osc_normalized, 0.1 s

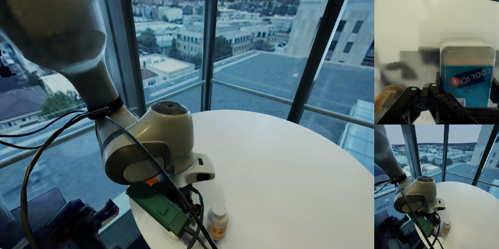R 371 -155 23, 0 -1 -100, -3 100 -1, 58. Camera 160 -364 516, 65 55 -53, 65 -76 0

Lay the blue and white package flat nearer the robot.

[0.000, -0.001, 0.116, 0.000, 0.000, 0.000, 0.61]
